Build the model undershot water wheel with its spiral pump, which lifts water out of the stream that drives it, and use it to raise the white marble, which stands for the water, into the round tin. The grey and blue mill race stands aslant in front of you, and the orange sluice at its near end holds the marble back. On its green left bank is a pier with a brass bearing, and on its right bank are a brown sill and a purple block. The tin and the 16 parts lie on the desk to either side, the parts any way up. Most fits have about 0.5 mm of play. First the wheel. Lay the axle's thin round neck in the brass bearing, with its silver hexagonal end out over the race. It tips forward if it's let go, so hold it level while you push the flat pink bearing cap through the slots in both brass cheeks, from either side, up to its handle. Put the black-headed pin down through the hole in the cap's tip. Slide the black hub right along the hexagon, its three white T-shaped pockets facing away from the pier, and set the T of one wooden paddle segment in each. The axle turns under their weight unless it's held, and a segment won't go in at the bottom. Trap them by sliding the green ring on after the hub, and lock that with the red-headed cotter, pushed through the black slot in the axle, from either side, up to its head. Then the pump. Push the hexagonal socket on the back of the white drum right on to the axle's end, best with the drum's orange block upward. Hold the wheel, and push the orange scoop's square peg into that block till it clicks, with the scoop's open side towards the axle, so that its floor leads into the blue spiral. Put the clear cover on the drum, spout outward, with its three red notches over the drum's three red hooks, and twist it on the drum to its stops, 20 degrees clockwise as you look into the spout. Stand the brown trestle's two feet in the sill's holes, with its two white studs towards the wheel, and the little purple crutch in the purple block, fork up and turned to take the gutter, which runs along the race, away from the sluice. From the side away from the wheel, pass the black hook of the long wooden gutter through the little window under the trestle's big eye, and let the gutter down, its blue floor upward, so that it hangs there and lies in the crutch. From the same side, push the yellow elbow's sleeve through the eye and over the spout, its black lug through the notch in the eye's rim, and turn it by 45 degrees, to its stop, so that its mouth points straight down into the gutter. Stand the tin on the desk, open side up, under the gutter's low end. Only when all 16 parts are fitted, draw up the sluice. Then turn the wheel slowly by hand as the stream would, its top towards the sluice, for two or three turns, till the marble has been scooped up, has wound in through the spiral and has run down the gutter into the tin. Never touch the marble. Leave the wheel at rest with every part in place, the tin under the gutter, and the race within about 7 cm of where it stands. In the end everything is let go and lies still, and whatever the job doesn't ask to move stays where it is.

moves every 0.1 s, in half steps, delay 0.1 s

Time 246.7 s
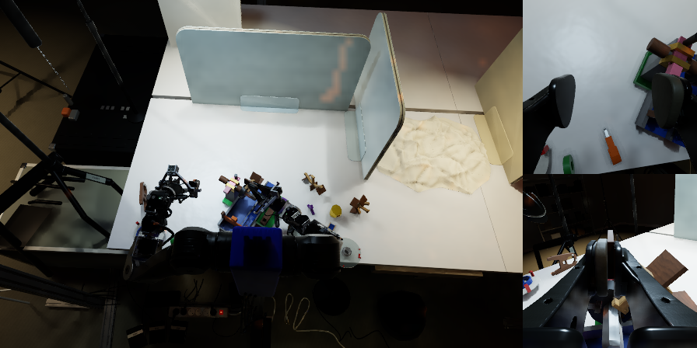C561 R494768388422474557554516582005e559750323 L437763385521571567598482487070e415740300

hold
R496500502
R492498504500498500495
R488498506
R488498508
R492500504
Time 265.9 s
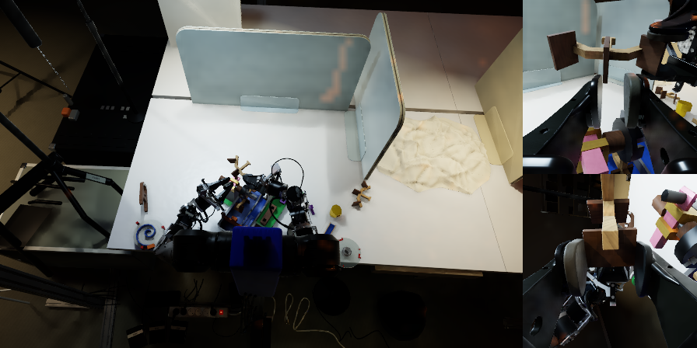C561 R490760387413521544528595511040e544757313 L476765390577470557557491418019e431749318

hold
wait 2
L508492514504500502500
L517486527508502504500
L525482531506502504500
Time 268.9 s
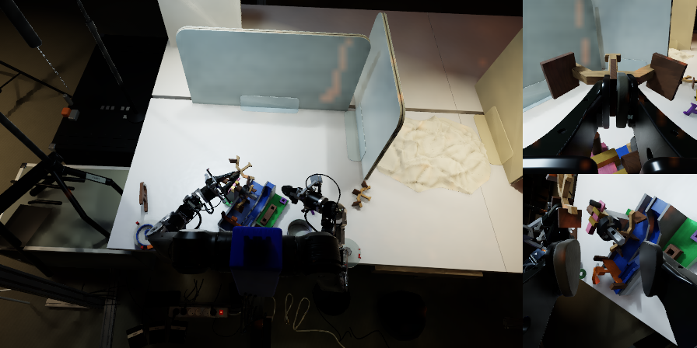C561 R534759374438548562569570515052e563753293 L483763394582484555557520421005e423742324

R629502472515520454500 L501524456518498553496e449466476
R627504470515520454500 L501522456520498553496e451464477
R627502470513518454500 L503520456520498553496
R605502473509516462500 L503520456520496551496
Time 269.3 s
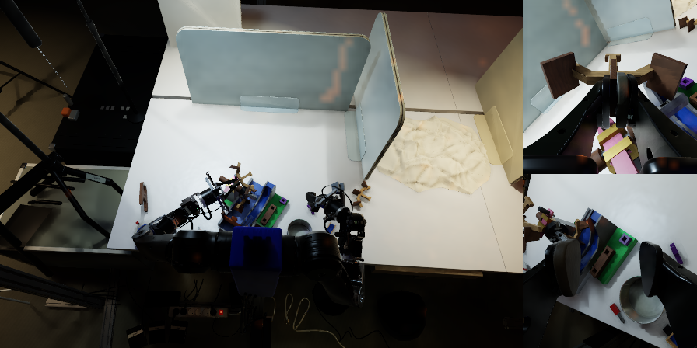C561 R557759369462556574589545511052e569749283 L483767388582508557545553428005e415737320

R587500479509514470500 L503520454518498551496
R546500489506508484500 L503522452516498552496
R522500495502504494500 L503520454518498549496
R508498500 L507520452518498549496
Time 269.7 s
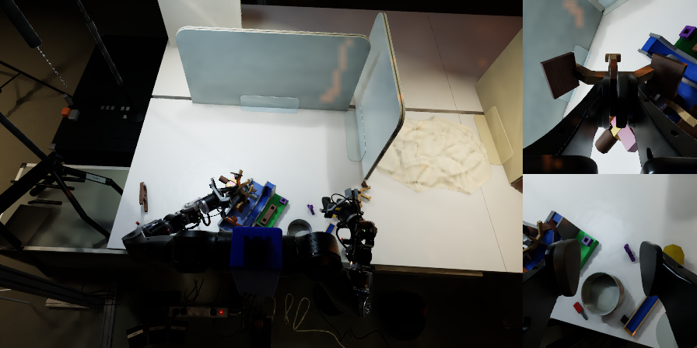C561 R567760366473557577594534508052e571746277 L483770382572528563521578441005e411733316

R510498502 L507522452516496550496
R510498502 L508520450515498548496
R510496502 L508522448515498548496
R506498502 L511526452513498544496
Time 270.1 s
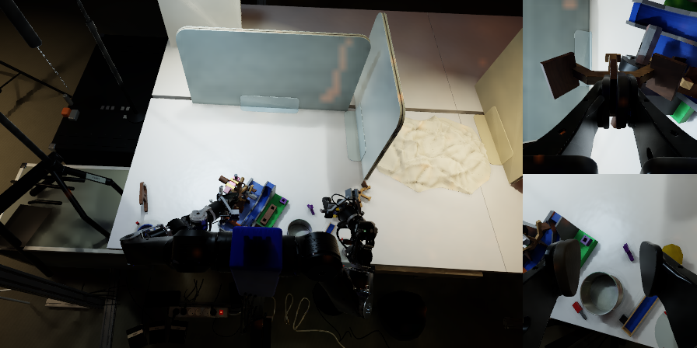C561 R567759366474557578594533507052e572746277 L481773376555542572490589456005e410733315

L517530455509500538496
L521540475501500520496
L522548493496502504496e530534493
L516544494492504500496e522524491
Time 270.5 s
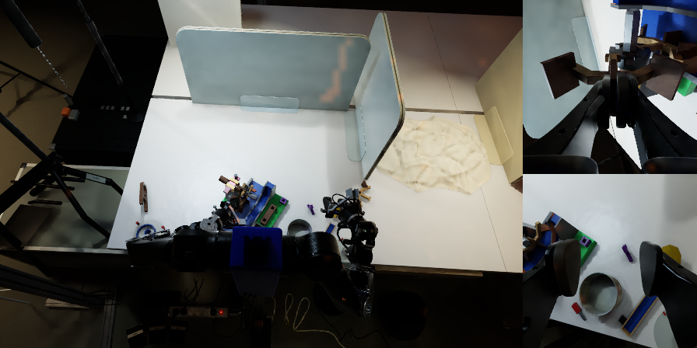C561 R568759367474557578594533507052e572745277 L482775374546543578475590465005e413736314

L512548486484502500496
L503546470480502503496
L501544468480502505496
L499546468480502505496
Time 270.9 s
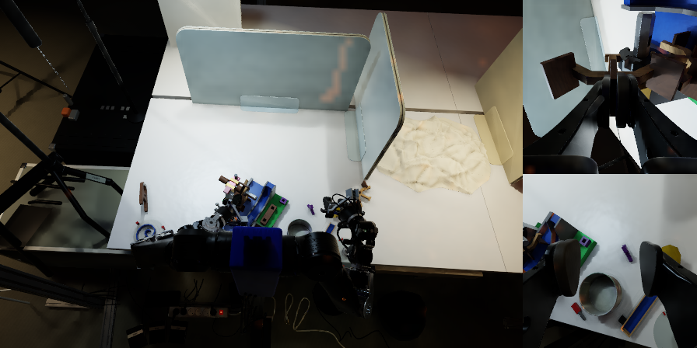C561 R568759367474557578594533507052e572745277 L484774377547539579478592468005e415739313

L499544468480502505496
L499544468480502505496
L499544468480502505496
L499546468480502505496
L499546468480504505496
L499546468480504505496
L499546468480502505496
L501544468480502505496
L500500500500500500496
hold
L502504496
L504508492
